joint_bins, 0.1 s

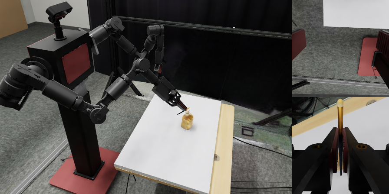R joints -30 94 70 -77 2 85 70, 645 53 211, 69 17 -71, -16 -91 -38, 5. L joints 52 72 -95 -113 -47 143 -50, 364 470 149, -3 1 -100, 2 -100 -1, 86. Camera 783 -943 960, -28 77 -56, 94 34 0

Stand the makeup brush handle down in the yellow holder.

130 128 122 134 127 115 119 0 128 128 128 128 128 128 128 255
